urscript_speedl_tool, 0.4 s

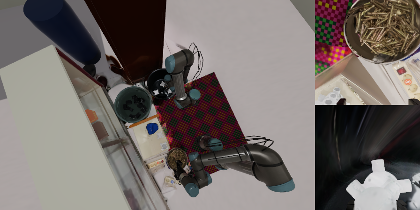R 146 1401 549, 14 99 -1, -61 8 -79, 52. L 152 1093 -320, -22 96 19, -20 14 -97, 76. Camera 1459, -1 98 22, 100 1 0

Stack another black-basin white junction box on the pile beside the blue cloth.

speedl(in_tool([0.008, 0.019, -0.144, -0.11, 0.17, -0.09]), a=5) # right
rq_move(222) # right
speedl(in_tool([0.000, 0.000, 0.000, 0.00, 0.00, 0.00]), a=5) # left
rq_move(33) # left
